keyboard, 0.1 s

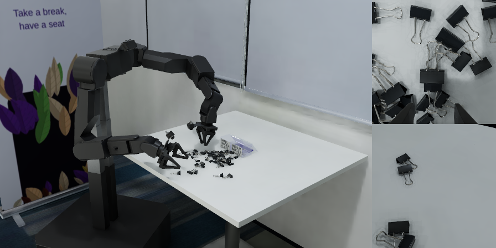R -17 733 1538, 88 34 -32, -34 0 -94, 99. L 88 741 1769, -12 99 -7, -49 0 87, 31. Camera 802, 0 34 94, 100 0 0

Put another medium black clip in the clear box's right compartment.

-
